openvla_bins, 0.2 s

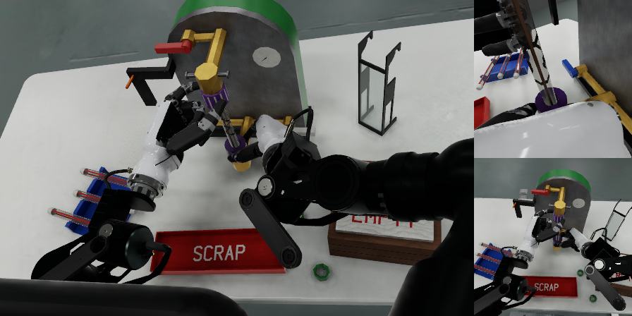R 1 -17 796, -74 3 68, 48 -68 56, 36, tips -42 122 189, -44 176 205, -49 122 151, -69 128 142, -89 134 133. L -33 -94 679, 71 -66 -25, -40 -66 64, 36, tips 37 93 198, 40 163 210, 44 111 154, 66 116 149, 87 119 142. Camera 714, -22 -54 -81

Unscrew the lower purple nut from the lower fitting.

128 127 128 128 128 128 59 128 128 128 128 128 128 128 128 128 128 128 128 128 128 128 128 128 128 129 127 128 54 128 128 128 128 128 128 128 128 128 128 128 128 128 128 128
